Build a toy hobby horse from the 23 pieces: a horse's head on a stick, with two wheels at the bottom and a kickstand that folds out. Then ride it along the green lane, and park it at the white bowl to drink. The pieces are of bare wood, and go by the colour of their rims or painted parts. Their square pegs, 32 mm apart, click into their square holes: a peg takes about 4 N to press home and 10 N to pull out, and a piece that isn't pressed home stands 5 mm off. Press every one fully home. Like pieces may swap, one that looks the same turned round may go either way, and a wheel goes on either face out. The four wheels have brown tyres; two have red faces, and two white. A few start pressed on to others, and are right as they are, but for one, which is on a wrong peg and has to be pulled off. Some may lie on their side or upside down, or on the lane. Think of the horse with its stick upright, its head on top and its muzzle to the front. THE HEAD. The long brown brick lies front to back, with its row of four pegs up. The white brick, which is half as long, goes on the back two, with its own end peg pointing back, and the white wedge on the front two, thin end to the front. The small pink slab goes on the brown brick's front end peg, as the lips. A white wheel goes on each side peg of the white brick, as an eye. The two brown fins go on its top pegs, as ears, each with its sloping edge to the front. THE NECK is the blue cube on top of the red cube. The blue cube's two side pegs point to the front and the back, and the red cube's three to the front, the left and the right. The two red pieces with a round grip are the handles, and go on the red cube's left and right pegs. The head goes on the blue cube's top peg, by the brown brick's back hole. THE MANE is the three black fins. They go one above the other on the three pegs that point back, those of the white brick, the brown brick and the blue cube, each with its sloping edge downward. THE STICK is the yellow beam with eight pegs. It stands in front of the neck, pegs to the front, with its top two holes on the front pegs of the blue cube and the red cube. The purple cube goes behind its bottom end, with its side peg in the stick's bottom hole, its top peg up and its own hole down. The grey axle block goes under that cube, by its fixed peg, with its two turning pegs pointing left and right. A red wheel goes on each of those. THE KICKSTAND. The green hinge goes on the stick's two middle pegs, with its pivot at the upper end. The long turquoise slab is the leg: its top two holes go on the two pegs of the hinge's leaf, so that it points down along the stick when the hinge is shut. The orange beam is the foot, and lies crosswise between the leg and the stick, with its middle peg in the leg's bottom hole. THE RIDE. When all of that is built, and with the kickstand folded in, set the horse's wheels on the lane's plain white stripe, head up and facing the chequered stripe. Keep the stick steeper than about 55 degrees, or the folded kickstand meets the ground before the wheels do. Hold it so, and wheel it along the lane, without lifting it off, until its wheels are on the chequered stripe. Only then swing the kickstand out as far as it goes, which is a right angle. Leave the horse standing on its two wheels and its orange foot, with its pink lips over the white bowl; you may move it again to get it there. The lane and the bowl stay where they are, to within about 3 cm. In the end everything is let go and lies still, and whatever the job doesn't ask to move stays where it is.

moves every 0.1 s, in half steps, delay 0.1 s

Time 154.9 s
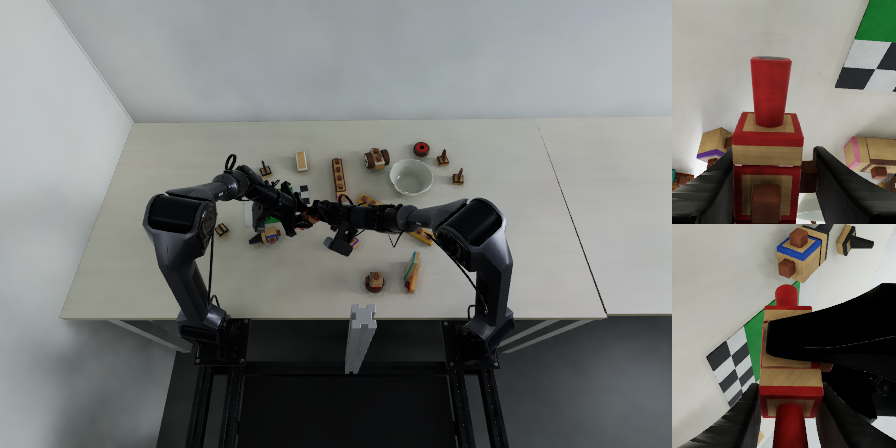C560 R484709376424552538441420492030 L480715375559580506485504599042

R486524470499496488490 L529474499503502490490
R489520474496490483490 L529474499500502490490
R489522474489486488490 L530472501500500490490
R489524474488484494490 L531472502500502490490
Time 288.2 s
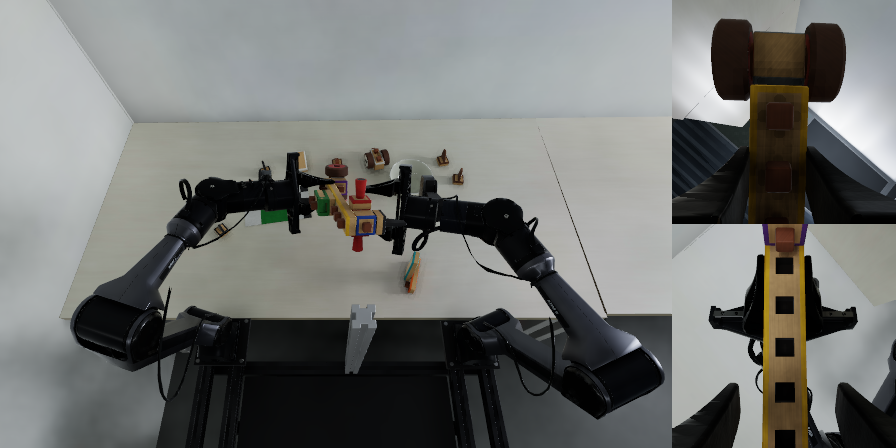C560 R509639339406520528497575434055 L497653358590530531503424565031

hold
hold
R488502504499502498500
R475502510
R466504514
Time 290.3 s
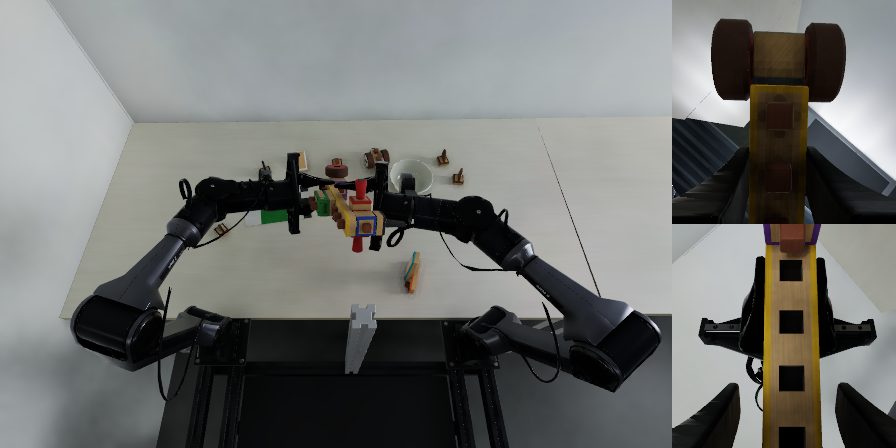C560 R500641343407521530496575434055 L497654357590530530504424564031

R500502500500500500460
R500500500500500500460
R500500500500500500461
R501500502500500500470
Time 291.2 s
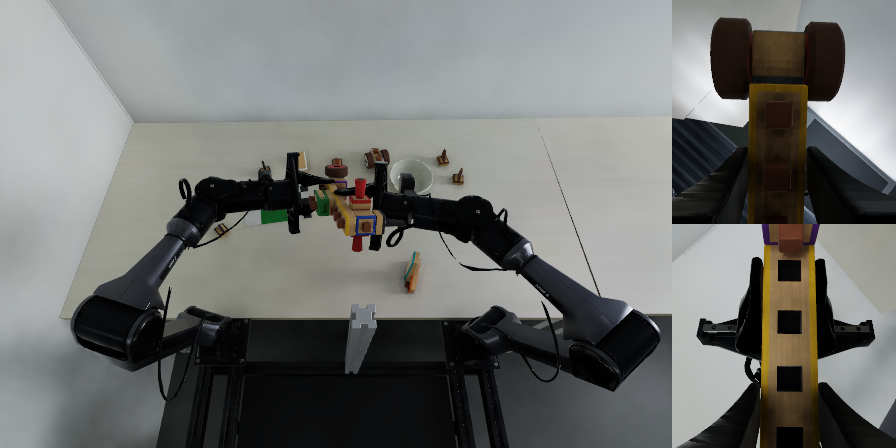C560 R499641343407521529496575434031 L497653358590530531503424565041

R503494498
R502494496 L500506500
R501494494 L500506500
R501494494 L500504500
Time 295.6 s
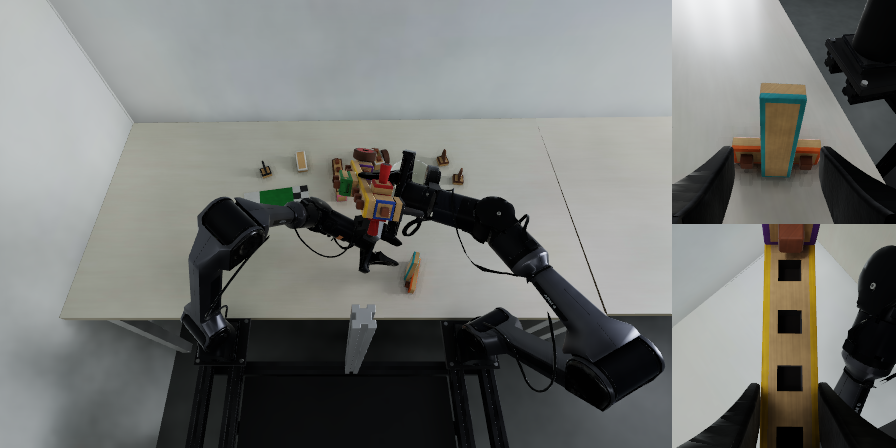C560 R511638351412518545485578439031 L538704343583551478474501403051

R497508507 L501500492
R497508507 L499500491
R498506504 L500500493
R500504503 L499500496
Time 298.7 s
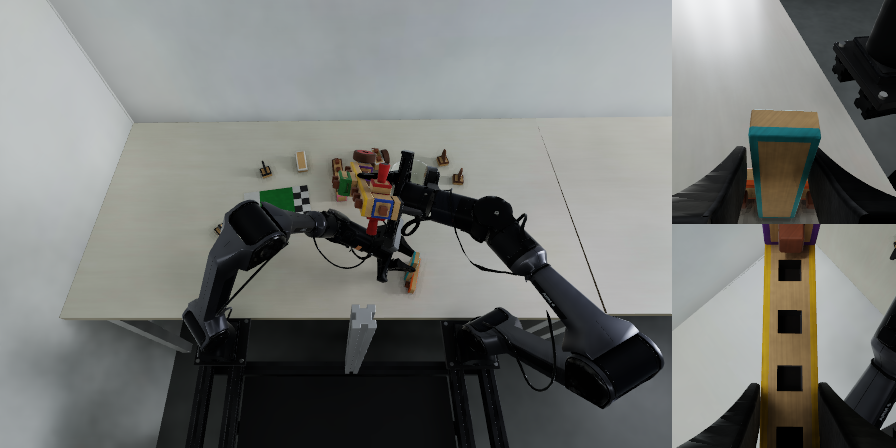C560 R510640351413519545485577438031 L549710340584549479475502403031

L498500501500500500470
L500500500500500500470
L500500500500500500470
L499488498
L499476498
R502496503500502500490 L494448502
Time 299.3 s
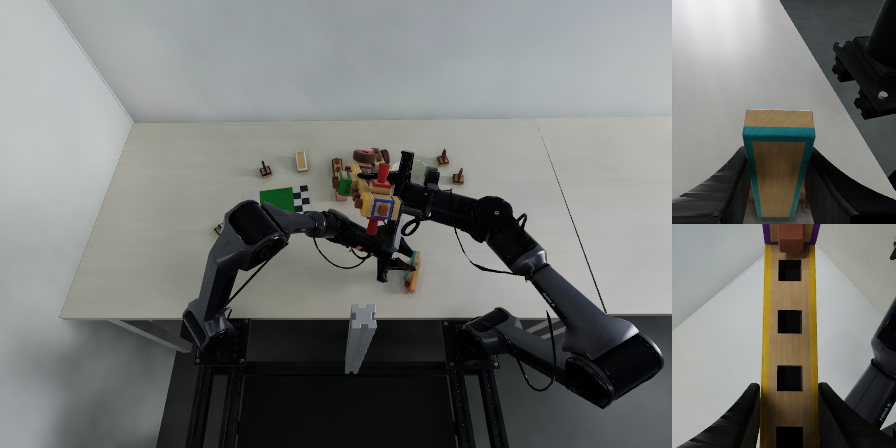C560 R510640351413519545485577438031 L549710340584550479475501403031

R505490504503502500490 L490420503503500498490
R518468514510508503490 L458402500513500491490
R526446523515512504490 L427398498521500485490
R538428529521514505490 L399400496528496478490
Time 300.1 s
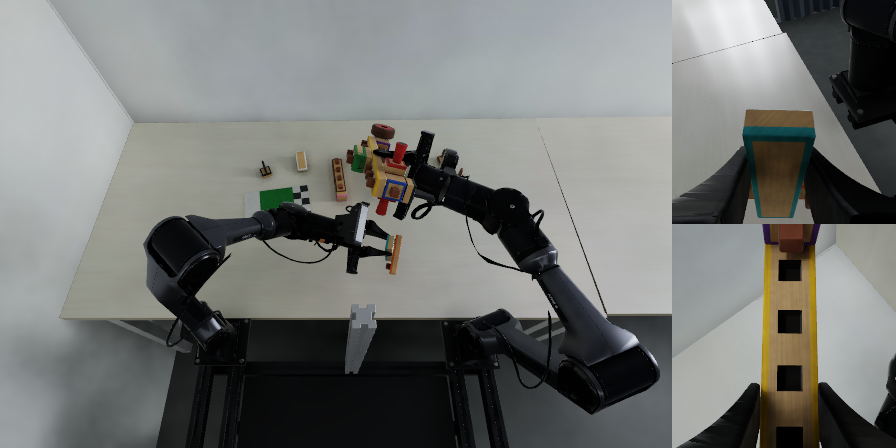C560 R518629359418512557477583449031 L527680339593536495484528405031

R540518504500508490490 L384410523534468468490
R539560499488508486490 L386442532535466477490
R540592494480506485490 L391466536536466485490
R521610475472498485490 L413484525533472491490
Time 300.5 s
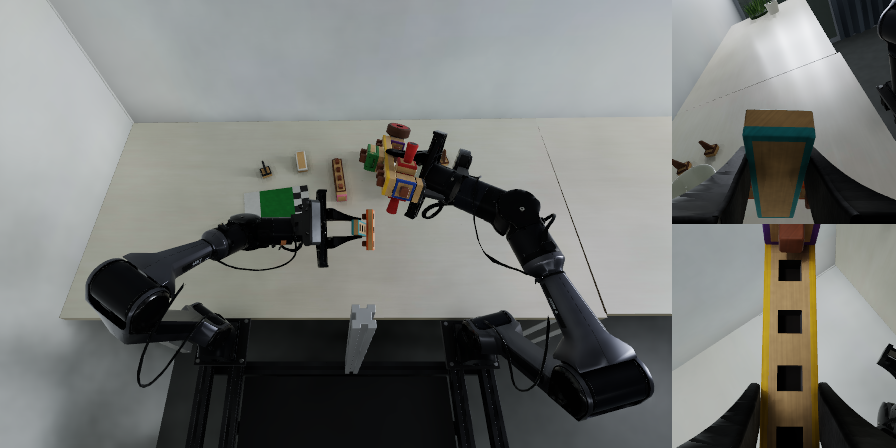C560 R525637360422520560480582446031 L508669345595522520507548412031

R503616459471490486490 L432490514531478495490
R482606439471480486490 L458490500527488496490
R469598429474474487490 L476488490525496497490
R467574433479474491490 L500488486518500497490
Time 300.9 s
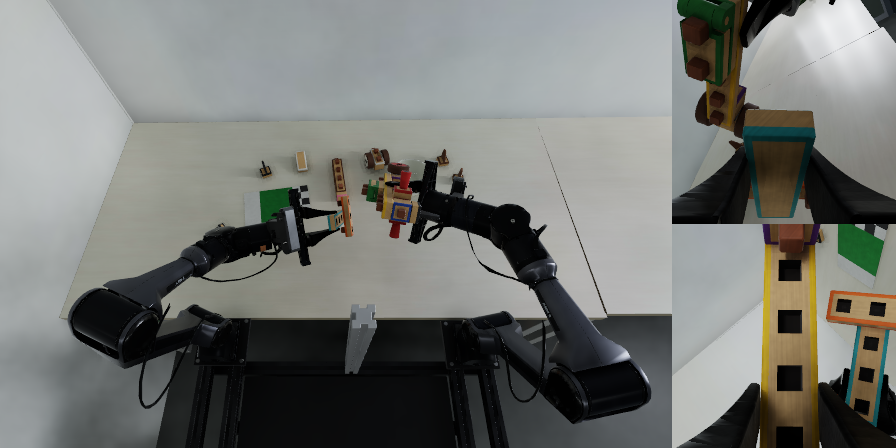C560 R524656352421537549491572431031 L499668347593518532515562423031

R473556441483478493490 L517490486513502498490
R483530463490486497490 L524492488508502497490
R491516480494492499490 L524494493
R496506491 L520498498
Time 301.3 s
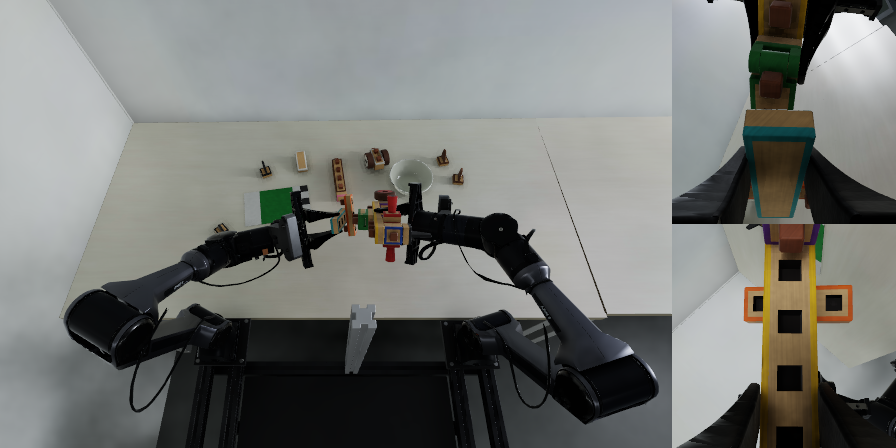C560 R521663345418542539500567426031 L502666345594515532514566427031

R497502492 L517500500
R497500495 L511498502
R497500495 L506496501
R497500495 L503496500
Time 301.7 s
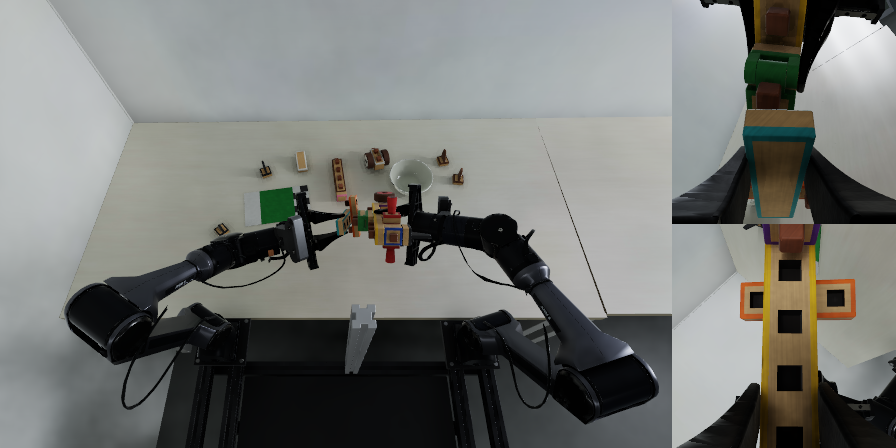C560 R521663345418542539500567426031 L504667345593515532515566427031

R497500495 L501496502
R498500497 L501496502
L501496502
hold
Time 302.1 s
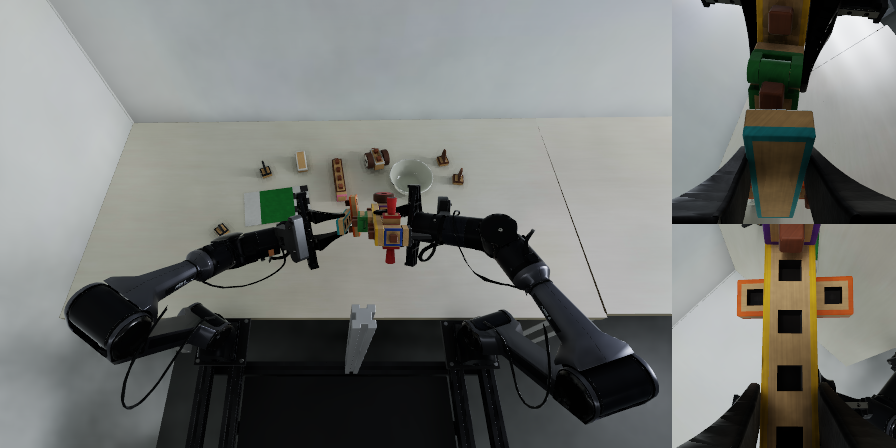C560 R520663344418542538500567426031 L504667345593515532515566427031

hold
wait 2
L507496500499500496490
L514496502500500493490
L516496501
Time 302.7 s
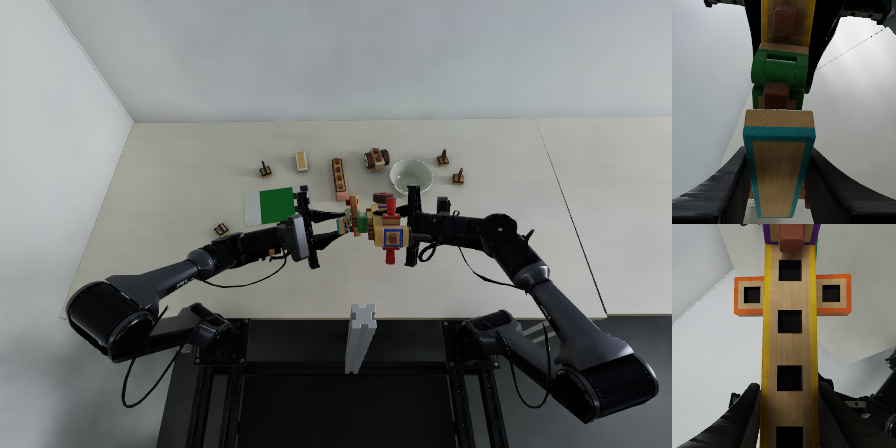C560 R520663344418542537501567426031 L505667346594514532516565426031

L516496498
R499500498 L512496496
L509498496
R500498500 L507498495
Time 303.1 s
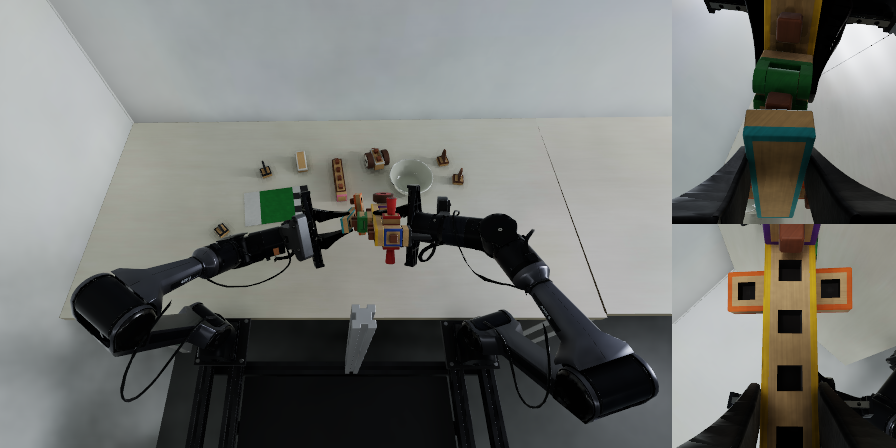C560 R520663344418542538500567426031 L507666346594512533517565426031

R499498498 L505496494
R498500497 L505494494
R498502497 L504490492
R499502496 L503486493
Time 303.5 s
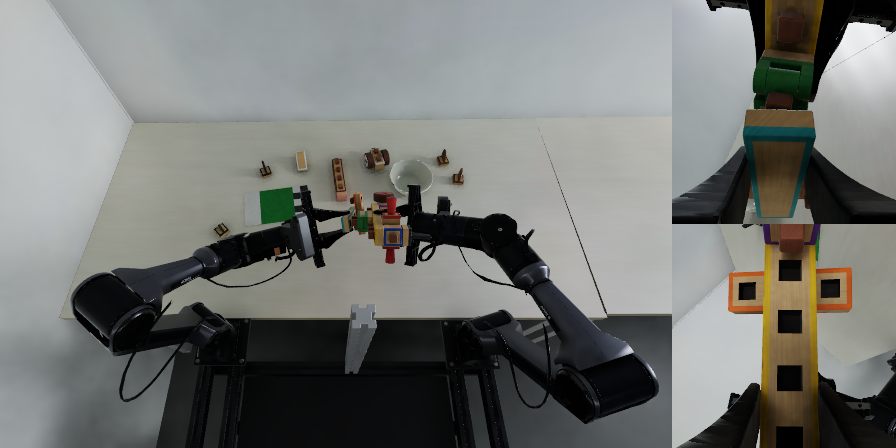C560 R521663345418542538500567426031 L507666346593513534518565426031

R498504494499496498490 L503480493
R498504494 L503474493505504497490
R498506494 L503468493507504495490
R498506494 L503468493507504495490
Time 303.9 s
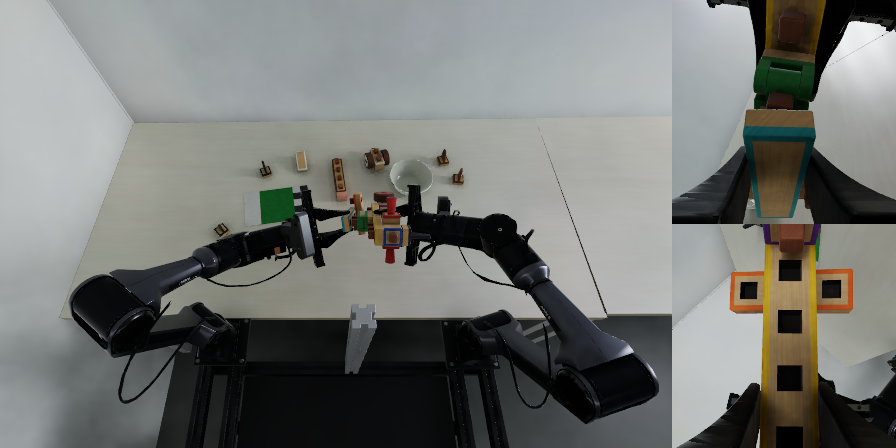C560 R520663345418542538500567426031 L507666346593514533517564425031

R498506494 L503470493505504494490
R498506494 L504472492505504494490
R498506494 L504474492505504494490
R498506494 L504474492505504494490
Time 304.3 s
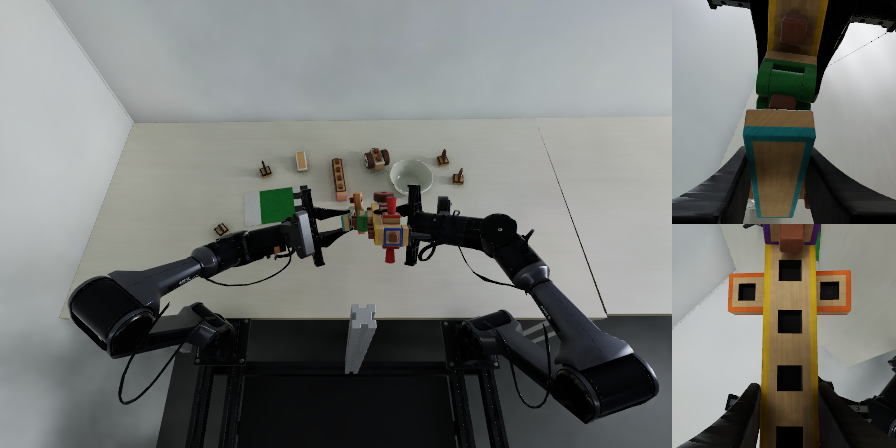C560 R520663345418542538500567426031 L507666346593515533516564425031

R498506494 L504472492505504494490
R498504494 L504476492505504494490
R498504494 L503478493504502495490
R498504494 L504480495504502495490
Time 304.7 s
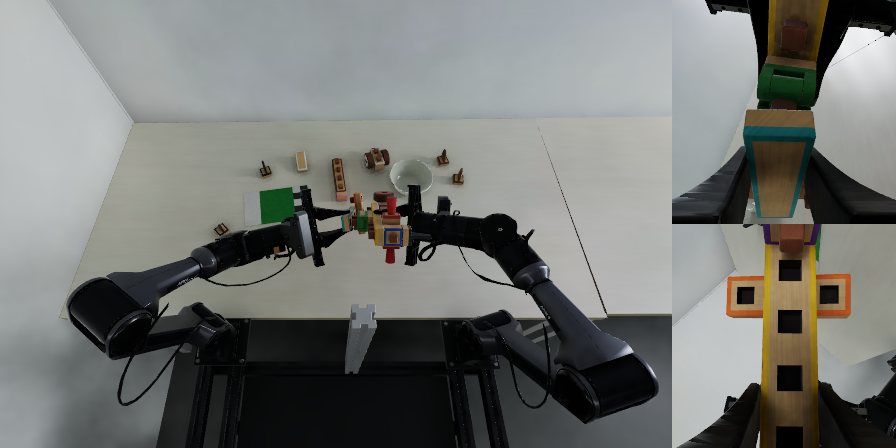C560 R520663344417542538500567426031 L507665346594514532516565426031

R500506497 L502486499
R500506497 L502488499
R500506497 L502488499
R500506497 L500488500
R500506497 L501490502
R500506497 L501490502
R499504498 L505488497503502500490
R498504497 L507486493503502505490
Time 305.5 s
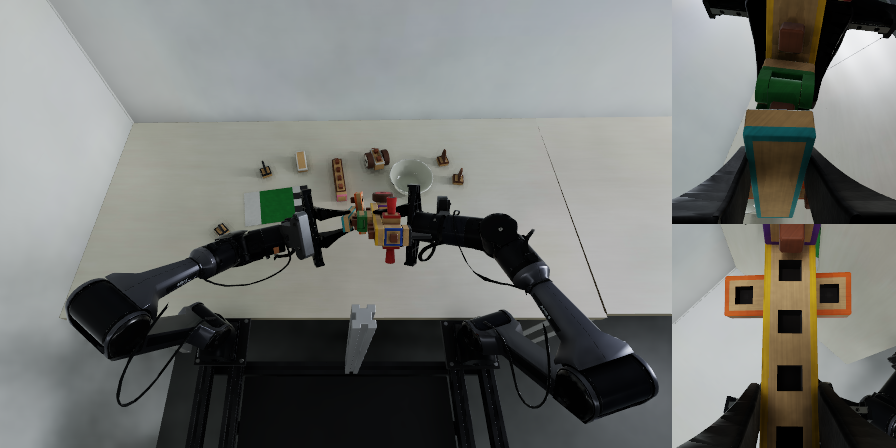C560 R520663344417542538500567426031 L507664346594514532516565426031

R498502497 L508490494503502510490
R497502495500498500490 L509494491502504516490
R495502493 L512496489503506518490
R495502493498496501490 L514496488501506519490
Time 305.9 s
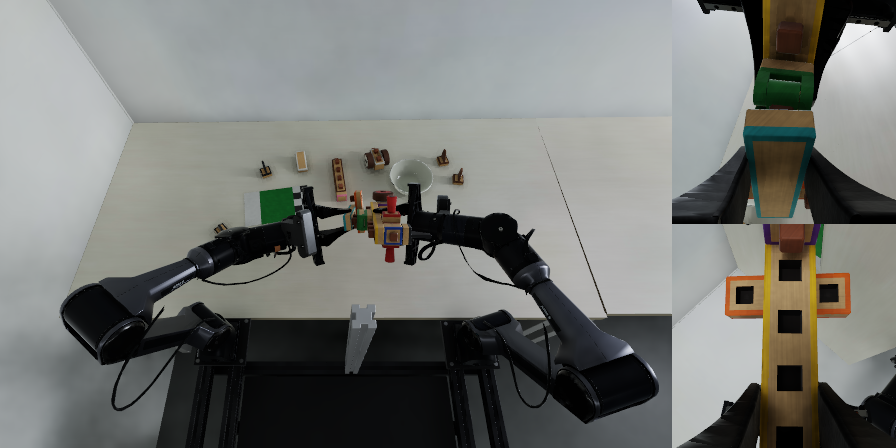C560 R520662345417541538499567426031 L507664346592520533512567427031

R491502487498492501490 L522496482500510517490
R486500480497490502490 L530494474500514514490
R481498474497488502490 L530488466500514510490
R478496469496486505490 L530484459499512506490
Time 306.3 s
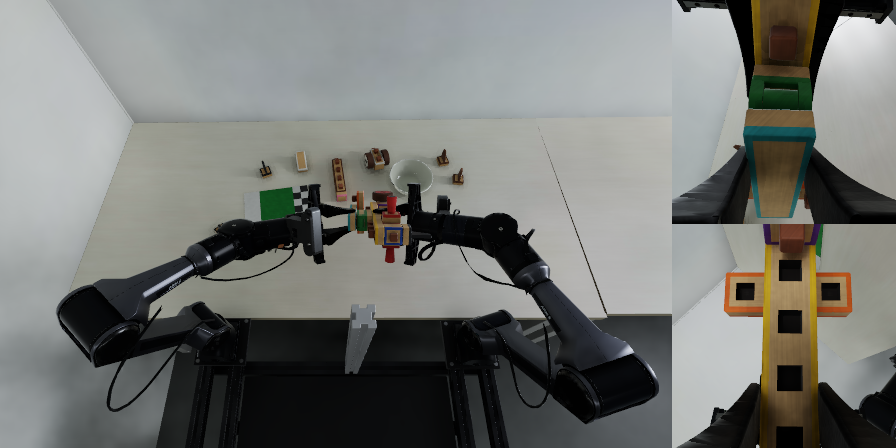C560 R520662344417542538501568427031 L509664345590530532503569427031

R480494472495486506490 L525482465498510494490
R480496472495486506490 L525484470498510487490
R480496472495488506490 L525486473500518486490
R479496473492488506490 L523484474500526486490
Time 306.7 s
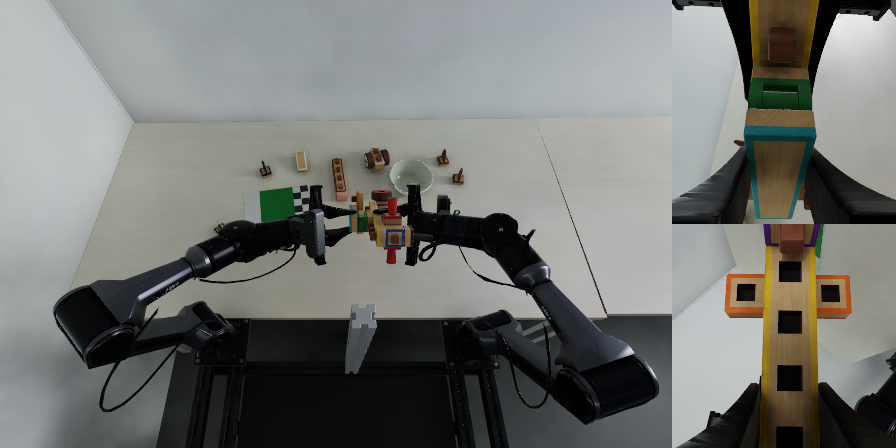C560 R520662344417542538502569428031 L509663345589530534504570429031

R479496473490488507490 L524484471497526492490
R479494471490488507490 L523484467496524501490
R486496480493492505490 L515490477497512502490
R494500487497496502490 L510496486499502498490
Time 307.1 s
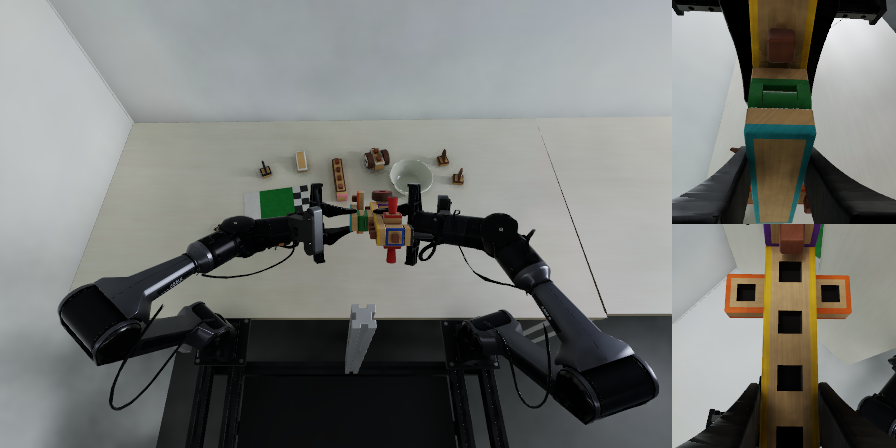C560 R520662344417542538500568426031 L509663345591530529501568427031

R499500496500498500490 L499504496500496500490
R504502502502502499490 L486510505500494503490
R502502503 L487510506
R502502503 L489508505
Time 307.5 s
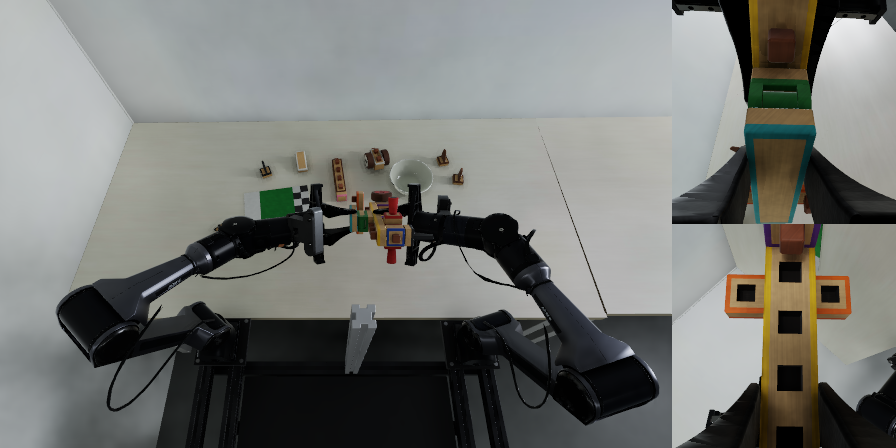C560 R520662344417542538501568427031 L509663345590530530501569427031

R502504503 L492508506
R502504503 L490508507
R503504505 L490510507
R503504505 L490510507
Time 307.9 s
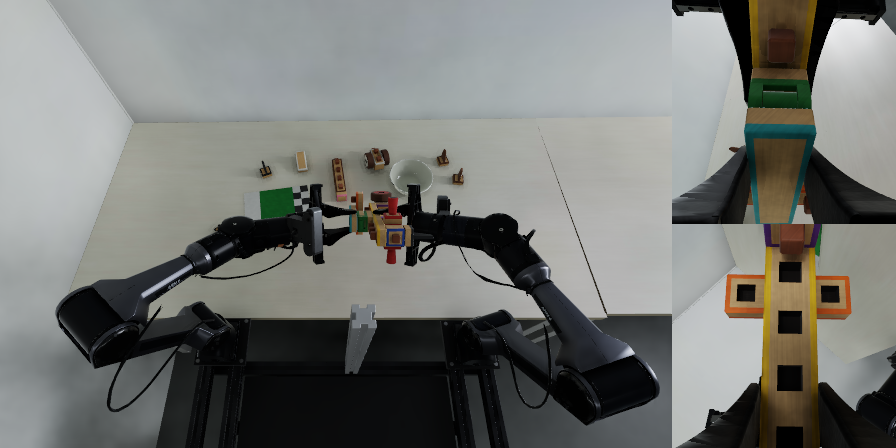C560 R520662344417541538501568427031 L509663345591530530501568427031

R503504505 L492508506
R505504504 L495508506
R506504505 L495508506
R505504507 L496508505
R503504505 L496508505
R502504503 L496506505
R502502503 L496506505
R502502503 L496506505
L496504505
L496504505
L496504505501496502521
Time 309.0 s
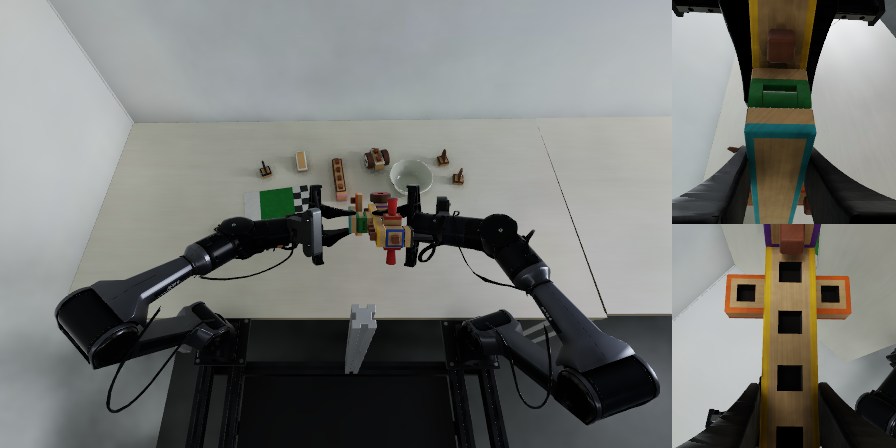C560 R520662344417542537501567426031 L509663344591530529501568427031

L496504505501496502521
L496504505500498500517
R500490503 L500510503
R500490503 L503510500
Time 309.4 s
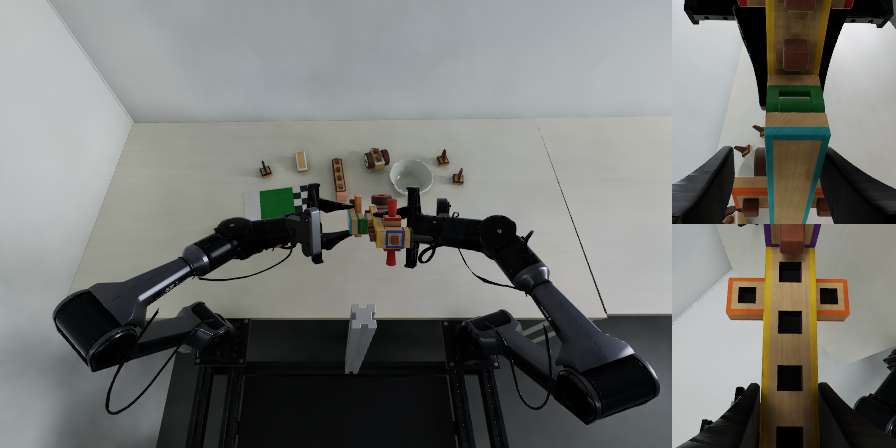C560 R520664344418543538501567425031 L508662345590529532503569428051

R498490501 L503510498
R498490501 L503510498
R497490500 L494504492
R496490501 L485496486497504500500
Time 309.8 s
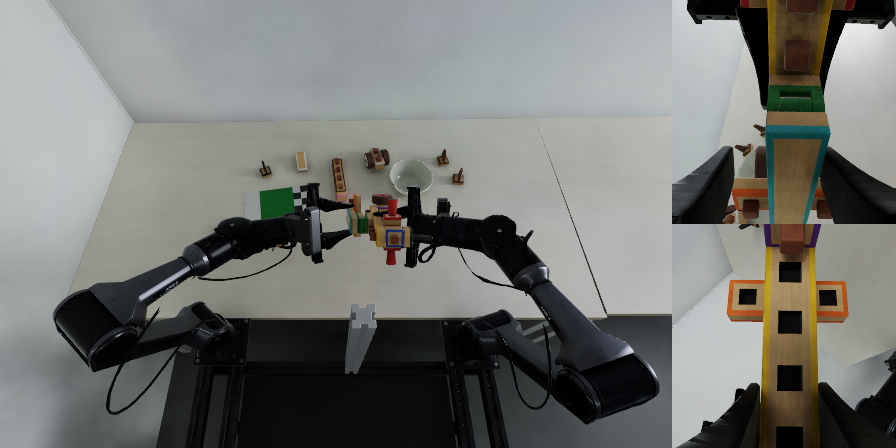C560 R521664344418543538501567425031 L508662345590529532503569428051

R494494499502498499490 L463490479
R496498498 L446486472
R503524498504492482490 L450494474
R512546499507490468490 L464508477497504507500
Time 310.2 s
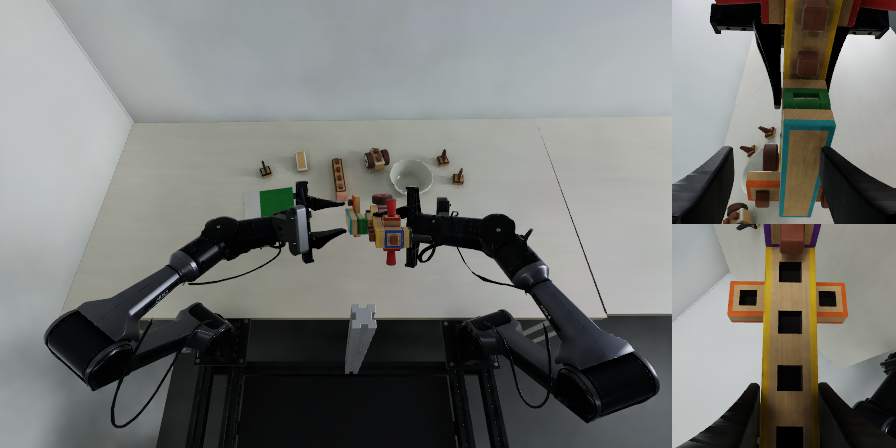C560 R521666344419547536505567426031 L501657343591525532506569428051

R522566504512486452490 L480520482496504508500
R531574510516484442490 L490522485496504508500
R541574523520484439490 L495522489497504507500
R545572532523484439490 L497520492496502505500
